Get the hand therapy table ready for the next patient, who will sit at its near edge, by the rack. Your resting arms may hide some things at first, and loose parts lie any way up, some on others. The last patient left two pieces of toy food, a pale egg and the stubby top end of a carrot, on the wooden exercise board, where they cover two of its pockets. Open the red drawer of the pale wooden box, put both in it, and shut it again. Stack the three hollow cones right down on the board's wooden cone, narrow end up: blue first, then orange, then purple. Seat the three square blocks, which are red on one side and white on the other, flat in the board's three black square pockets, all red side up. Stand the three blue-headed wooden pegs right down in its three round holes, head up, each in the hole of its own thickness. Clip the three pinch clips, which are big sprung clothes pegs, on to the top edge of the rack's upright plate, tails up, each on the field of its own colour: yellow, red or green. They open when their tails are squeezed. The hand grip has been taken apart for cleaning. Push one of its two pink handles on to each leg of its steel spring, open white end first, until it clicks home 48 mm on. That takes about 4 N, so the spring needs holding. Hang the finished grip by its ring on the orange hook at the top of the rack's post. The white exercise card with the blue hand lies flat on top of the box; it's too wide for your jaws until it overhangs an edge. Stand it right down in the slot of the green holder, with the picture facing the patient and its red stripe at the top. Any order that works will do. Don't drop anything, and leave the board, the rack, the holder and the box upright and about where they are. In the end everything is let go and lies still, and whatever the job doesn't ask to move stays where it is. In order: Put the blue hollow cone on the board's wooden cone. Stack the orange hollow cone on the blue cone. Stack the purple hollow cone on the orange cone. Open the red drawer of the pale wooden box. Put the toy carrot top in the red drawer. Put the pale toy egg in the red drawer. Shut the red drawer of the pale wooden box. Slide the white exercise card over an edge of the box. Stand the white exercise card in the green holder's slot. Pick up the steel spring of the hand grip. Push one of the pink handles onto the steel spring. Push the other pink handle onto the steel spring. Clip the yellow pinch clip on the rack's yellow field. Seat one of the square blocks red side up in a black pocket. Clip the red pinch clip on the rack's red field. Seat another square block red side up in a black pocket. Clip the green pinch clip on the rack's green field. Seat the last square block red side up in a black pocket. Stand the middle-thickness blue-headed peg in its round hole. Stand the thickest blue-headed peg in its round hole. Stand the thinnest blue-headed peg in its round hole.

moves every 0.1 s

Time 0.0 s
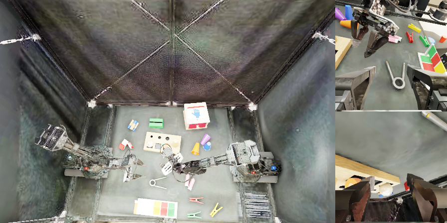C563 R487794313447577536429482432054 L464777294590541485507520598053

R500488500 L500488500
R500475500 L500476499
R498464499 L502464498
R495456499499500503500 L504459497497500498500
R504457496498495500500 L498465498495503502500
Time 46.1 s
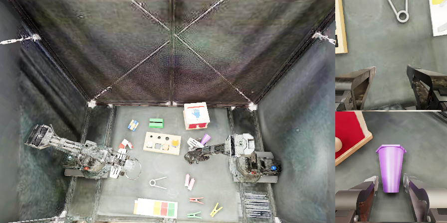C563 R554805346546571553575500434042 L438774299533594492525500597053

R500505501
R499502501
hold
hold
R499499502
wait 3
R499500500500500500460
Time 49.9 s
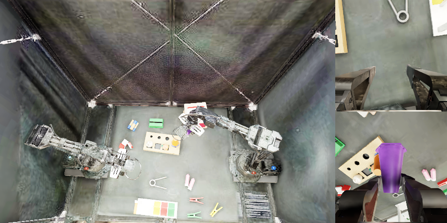C563 R521754343482597483571501430032 L438774299533594492525500597053

R467486497484502517490
R469490497483502517490
R470492497483502517490
R473495497484502517490
R475497497484502517490
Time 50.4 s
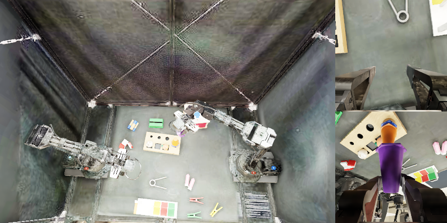C563 R509751342460583462570501428032 L438774299533594492525500597053

R480501497484502516490
R484504497483502516490
R489507498483503516490
R493508498482503516490
R498510498488503510490
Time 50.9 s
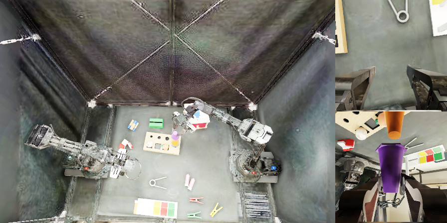C563 R504755341443562446569501428032 L438774299533594492525500597053

R500509498493502505490
R500507497497501502490
R501507498
R501506499
R501507499
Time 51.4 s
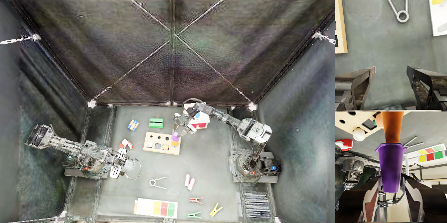C563 R505759340441559444569500427032 L438774299533594492525500597053

R501507499
R500504499
hold
hold
hold
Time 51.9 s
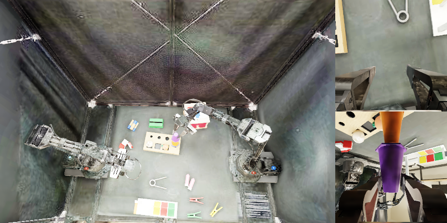C563 R505760340441558444569500427032 L438774299533594492525500597053

hold
hold
hold
hold
hold
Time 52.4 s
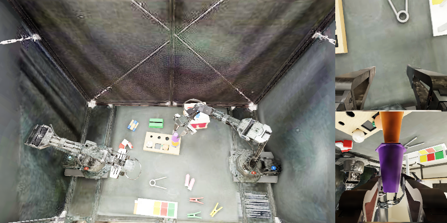C563 R505760340440557444568499427032 L438774299533594492525500597053

R500503500
R500506500
R500507499
R500508499
R500508500
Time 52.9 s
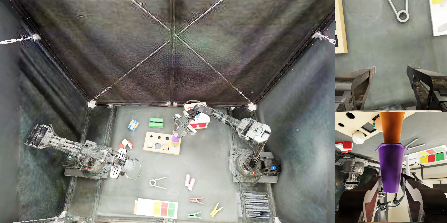C563 R505762340440557444568500427032 L438774299533594492525500597053

R500508500
R500508500
R500509499
R500508500
R500508499
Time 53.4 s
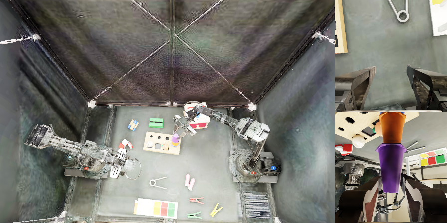C563 R505766340440557444568500427032 L438774299533594492525500597053

R500508499
R500508499
R500508500
R500509499
R500508499
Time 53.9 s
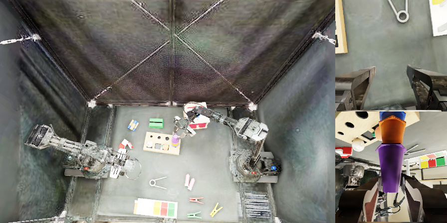C563 R505769340440557444568500427032 L438774299533594492525500597053

R500508499499500499490
R500508499
R500508499
R500507499
R500509499
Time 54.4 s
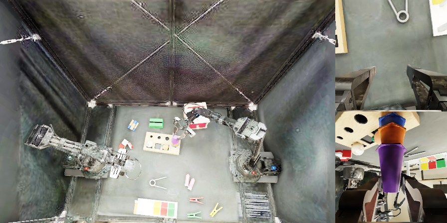C563 R505772340440557444568499427032 L438774299533594492525500597053

R500508499
R501508499
R500509499499499500490
R500508499
R501505499
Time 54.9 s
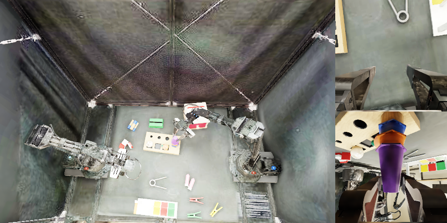C563 R505775340440557443568499427032 L438774299533594492525500597053

R501502499
R501502499
R501503499
R501502499
hold
R501502499
R501502499
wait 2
R501502499
hold
R500501499500500500514
R500501500500500500514
R500500500500500500512
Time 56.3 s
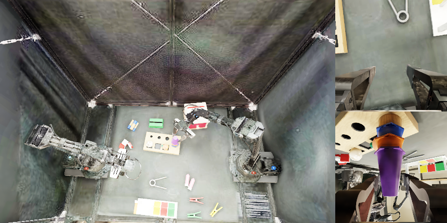C563 R505777340441557443568498427043 L438774299533594492525500597053

R498497501
R498497500
R498497500
R499497501
R501491504
R503486504
R506477508
R508469512
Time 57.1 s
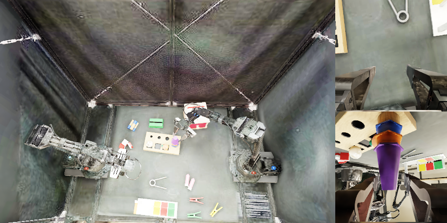C563 R507773341442557442569497428044 L438774299533594492525500597053

R507472511507498499500
R506478508515494496500
R507484505519491495500
R508488503520489494500
R511493503520489494500
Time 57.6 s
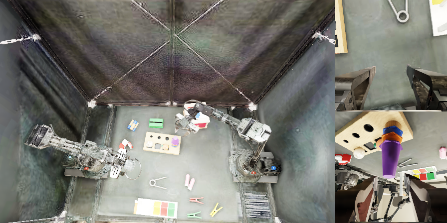C563 R511768345452573451576507436044 L438774299533594492525500597053

R514495504520490494500
R516498506520490494500
R518501508521490494500
R520505509521490493500
R523508508521490493500
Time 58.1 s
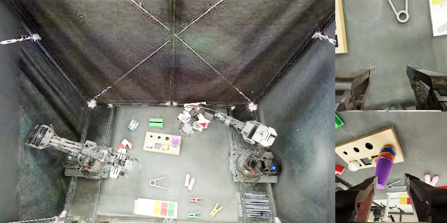C563 R519769348467589469586515451044 L438774299533594492525500597053

R524510508520489493500
R524511509520489493500
R525513510520489493500
R525514509520489493500
R525515510520490493500
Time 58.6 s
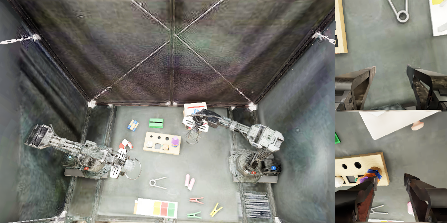C563 R530775353481598493594516469044 L438774299533594492525500597053

R524515510520489493500
R522515510521489493500
R521516510521489492500
R519515510520489493500
R517515511520489493500
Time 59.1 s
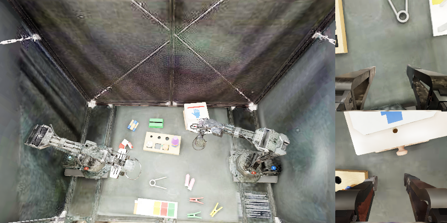C563 R540781357490597520599512489044 L438774299533594492525500597053

R515515511520490493500
R512515510520489492500
R508515510520488492500
R504514509519489493500
R502512506513491494500
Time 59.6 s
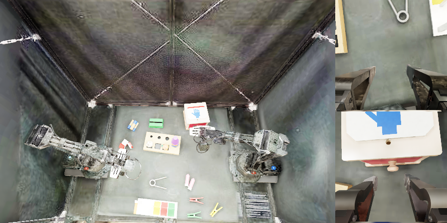C563 R544787362495589546600504504044 L438774299533594492525500597053

R500511504507494496500
R501512504503497497500
R500512504
R500511504
R501511504
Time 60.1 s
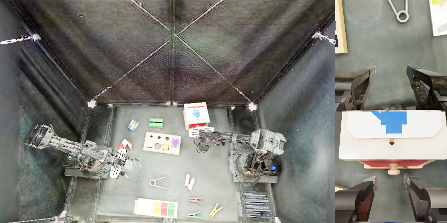C563 R544790363495587549600501508044 L438774299533594492525500597053

R502511505
R503509505
R503507503
R502505502
R502504502
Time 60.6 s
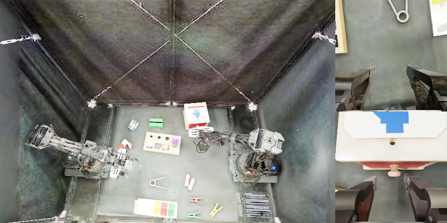C563 R544792364495587549600501508044 L438774299533594492525500597053

R502504502
R502503502
R502503501
R502502500
hold
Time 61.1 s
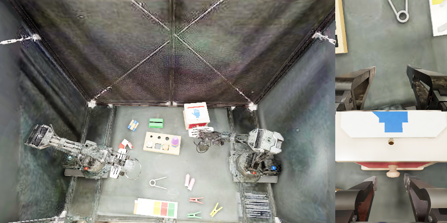C563 R544792365496587550600500508044 L438774299533594492525500597053

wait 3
R500503502
R499505503
R500506504
R500505503
R500506504
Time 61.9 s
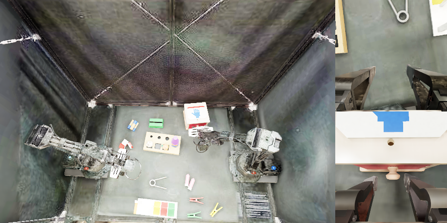C563 R544795366496587550600500508044 L438774299533594492525500597053

R500506503
R500506504
R500506504
R500505503
R500502502
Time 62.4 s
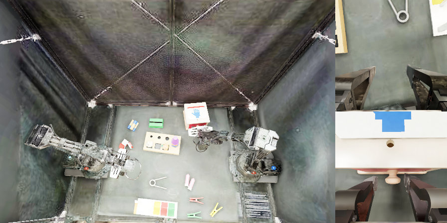C563 R544797367496587550600500508044 L438774299533594492525500597053

R500501500
hold
hold
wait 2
R500499500500500501460
R499499500500500501460
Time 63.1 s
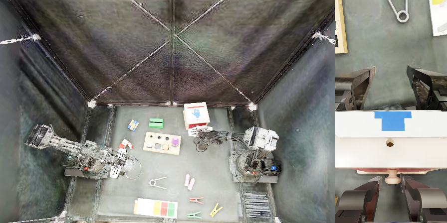C563 R544798367496587549600500508026 L438774299533594492525500597053

R499500500500500500470
R499499500500500500479
R499499501500500500479
R498499500500500501479
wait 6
R500500495
R500499490
R502499483
R502499476
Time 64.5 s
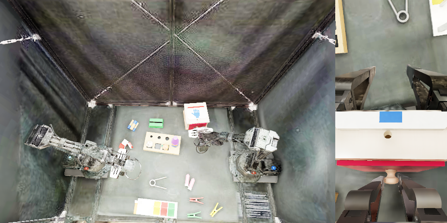C563 R544798364496587550600500508022 L438774299533594492525500597053

R503499473
R503499472
R503498472
R503499473
R503499475
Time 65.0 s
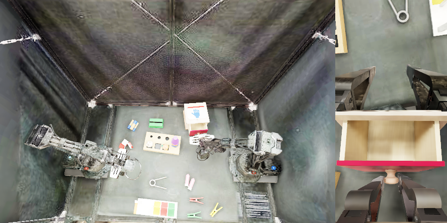C563 R545798353496587549600501508022 L438774299533594492525500597053

R503499478
R502499481
R502499488
R502500489
R502499490
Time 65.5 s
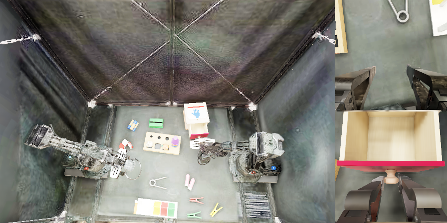C563 R546798347496587549600501508022 L438774299533594492525500597053

R502499489
R502499489
R502499489
R502500489
R502499493
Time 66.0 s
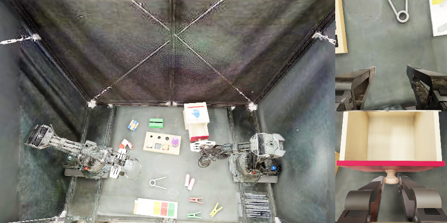C563 R546798343496587549600501508022 L438774299533594492525500597053

R502500495
R501499498
R501499498
R501500498
R502500498
R501499498
hold
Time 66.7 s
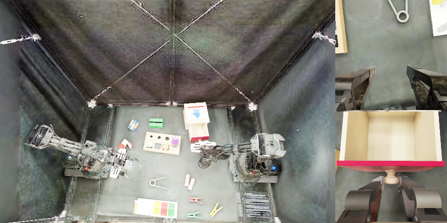C563 R546798343495587549600501508022 L438774299533594492525500597053

hold
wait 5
R500500500500500499518
R500501500500500499518
R499501500500500499515
hold
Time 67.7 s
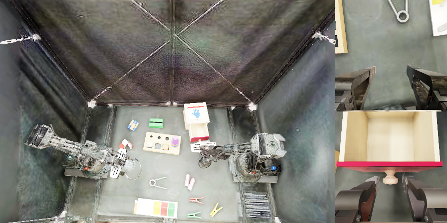C563 R546797343496587549600501508038 L438774299533594492525500597053

hold
hold
hold
R500496497
R501490494
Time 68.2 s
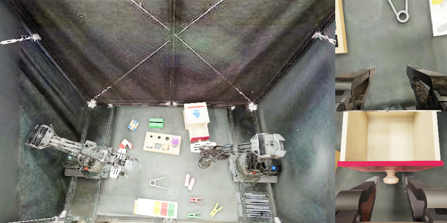C563 R546797342497587549600500507039 L438774299533594492525500597053

R500483490
R500478488
R496464492501499509513
R494452497501499517513
R492454500500505518507
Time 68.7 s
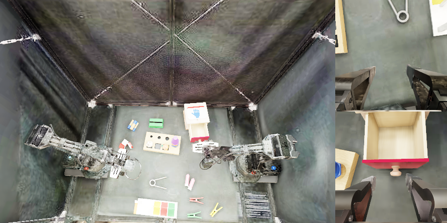C563 R545783339486585550599512507050 L438774299533594492525500597053

R493463500498510515500
R490471500496516512500
R488474500495518511500
R486476500494519510500
R484477500494520510500
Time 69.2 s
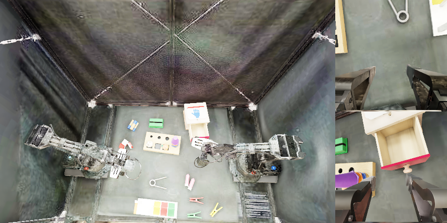C563 R540770338482586549594529482051 L438774299533594492525500597053

R482479501494520509500
R481481501493520508500
R479483501493520507500
R477483502493521507500
R475485502492521507500
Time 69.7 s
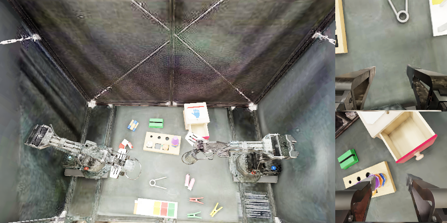C563 R531762337487589544580536452051 L438774299533594492525500597053

R474486502492521506500
R473489502492522506500
R471490503492522505500
R470492502491521505500
R470495502491521504500
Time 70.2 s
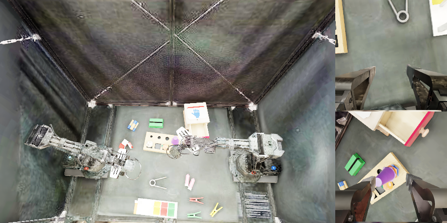C563 R518759336493593536558533426051 L438774299533594492525500597053

R469498502491522504500
R468499502491522503500
R469502502491521503500
R469504503491521502500
R471507502491521501500
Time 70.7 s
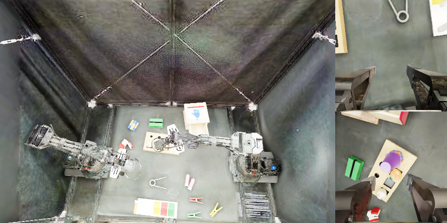C563 R505762336501597524531522407051 L438774299533594492525500597053

R473508503492522501500
R475511503492522500500
R477513503491521499500
R479515504491521498500
R481515504491521498500
